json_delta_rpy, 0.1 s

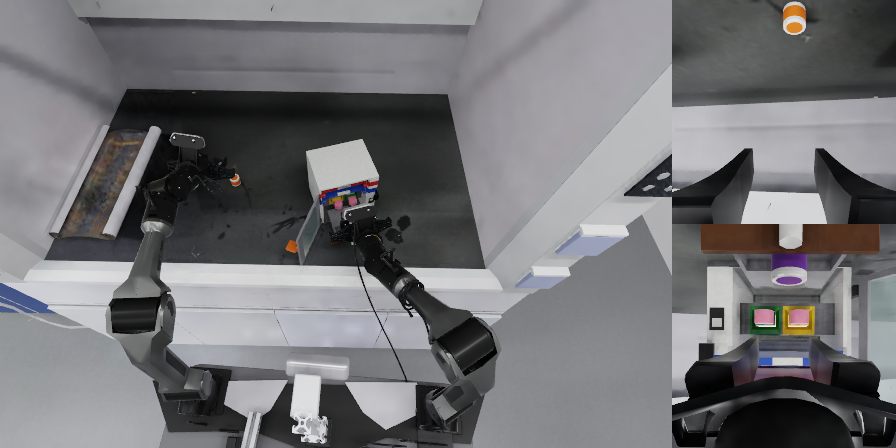R 440 -59 102, 85 31 -42, -34 94 -1, 45. L 522 309 202, 84 -11 -53, 12 99 0, 46. Camera -86 -37 940, 51 2 -86, 6 -100 1

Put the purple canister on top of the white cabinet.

{"right": {"grip": 0.53}}
